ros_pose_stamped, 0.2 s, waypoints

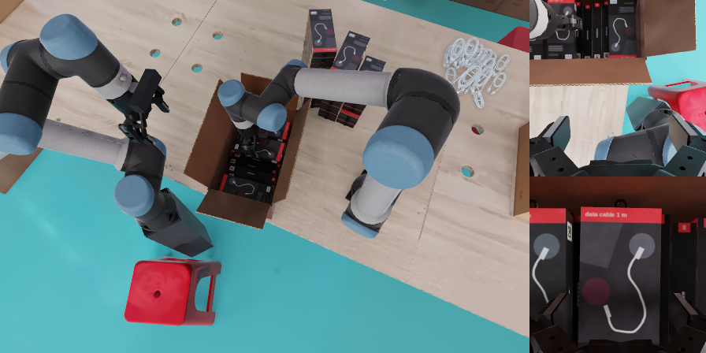R 184 4 126, -10 -23 -97, -94 34 1, 85. L 104 255 436, -8 -25 -97, -94 34 -1, 85. Camera -308 15 1122, 35 -2 -94, -8 -100 -1
right_pose: {position: {x: 0.1838, y: 0.0045, z: 0.1260}, orientation: {x: 0.572, y: -0.810, z: 0.069, w: 0.108}}
right_gripper: {position: 0.0846}
left_pose: {position: {x: 0.1039, y: 0.2546, z: 0.4362}, orientation: {x: 0.568, y: -0.813, z: 0.077, w: 0.106}}
left_gripper: {position: 0.0849}

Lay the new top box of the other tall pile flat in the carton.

right_pose: {position: {x: 0.1861, y: 0.0057, z: 0.1298}, orientation: {x: 0.572, y: -0.811, z: 0.069, w: 0.105}}
right_gripper: {position: 0.0845}
left_pose: {position: {x: 0.1039, y: 0.2544, z: 0.4361}, orientation: {x: 0.567, y: -0.813, z: 0.077, w: 0.106}}
left_gripper: {position: 0.0850}
